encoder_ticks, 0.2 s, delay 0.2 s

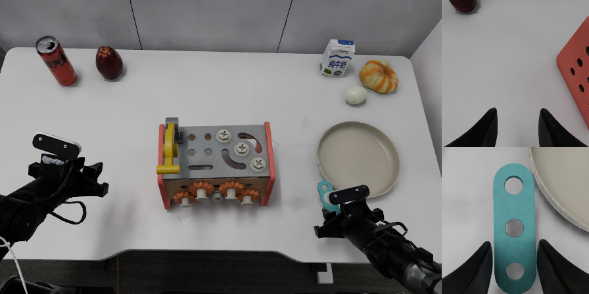R joints 9 71 -7 -29 -1 19, 210 -279 55, 54 10 -84, 29 -96 7, 34. L joints -14 52 -27 -2 24 2, 249 245 184, 66 -18 -73, -25 -97 1, 31. Camera -2 -5 851, 41 -1 -91, 3 -100 3
2153,2859,1963,1713,2031,2265,34,1890,2645,1738,2030,2323,2071,31

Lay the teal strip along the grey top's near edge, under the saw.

2228,2769,1762,2026,2311,1912,0,1890,2645,1738,2030,2323,2071,31
